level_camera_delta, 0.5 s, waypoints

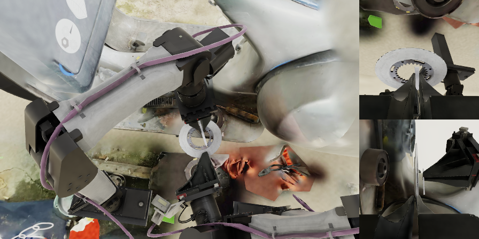R 24 595 133, -30 9 95, -8 -99 7, 4. L 19 577 210, 11 99 -4, 97 -9 24, 5. Camera 736, -5 93 37, 100 6 0

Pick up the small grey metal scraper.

R500500500500500500496 L494509496497499503495
